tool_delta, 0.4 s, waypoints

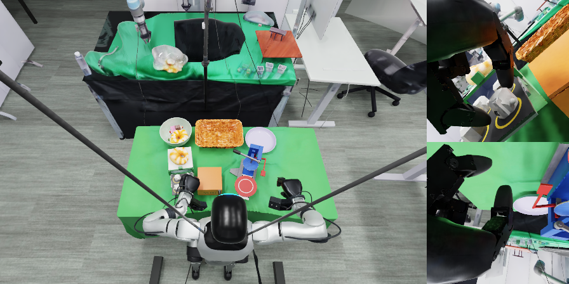R 340 1071 393, -7 96 26, -29 -27 92, 28, tips -3 69 125, 2 105 125, -40 49 63. L -124 1147 440, -38 86 33, -65 1 -76, 41, tips -14 -61 124, -14 -112 123, -51 -47 58. Camera 1265, 1 85 53, 100 -1 0

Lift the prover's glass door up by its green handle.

R500500500500500500505t500501500i500500500 L474493471504490511499t500499500i500501500
